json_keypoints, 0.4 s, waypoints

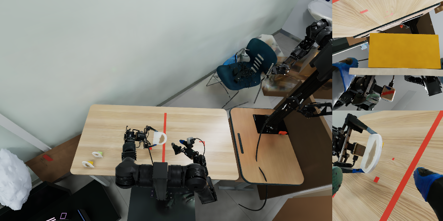R 287 -93 175, 67 70 -25, 51 -68 -53, 78. L 341 48 110, 10 -91 -39, 93 -5 35, 88. Camera -179 -13 1290, 54 0 -84, 3 -100 2
{"right": {"points": [206.5, -176.8, 205.0, 262.4, -59.9, 201.2, 312.2, -126.6, 149.0]}, "left": {"points": [328.8, 157.4, 157.7, 391.4, 45.2, 129.5, 290.7, 50.4, 91.2]}}

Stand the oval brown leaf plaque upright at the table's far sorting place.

{"right": {"points": [220.9, -188.2, 186.7, 282.7, -77.8, 201.1, 317.9, -122.1, 137.1]}, "left": {"points": [325.0, 99.2, 153.1, 381.9, -11.6, 147.4, 319.8, -22.0, 124.3]}}
